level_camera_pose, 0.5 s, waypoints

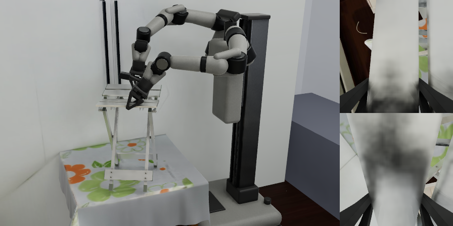R -155 502 1721, -14 98 13, -6 12 -99, 55. L -167 522 1524, -61 79 -3, 2 6 100, 56. Camera 919, 0 34 94, 100 0 0
R461626680486598513494512401055 L458631631439579497502506600056

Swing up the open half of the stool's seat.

R461629682486598512493511401014 L458632640439579504506500600014
